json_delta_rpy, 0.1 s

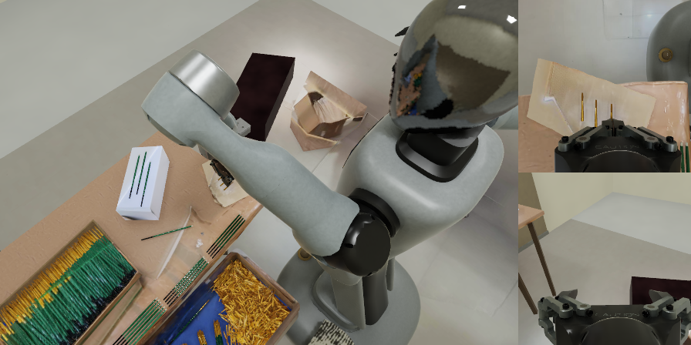R 304 -559 412, 71 40 -57, 50 -87 1, 101. L 401 151 236, 0 0 -100, -100 -1 0, 2. Camera -23 452 1163, 36 -37 -86, -72 -69 0

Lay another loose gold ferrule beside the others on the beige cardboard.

{"left": {"position": {"x": -0.3, "y": 0.1, "z": -0.9}, "grip": 0.00}}
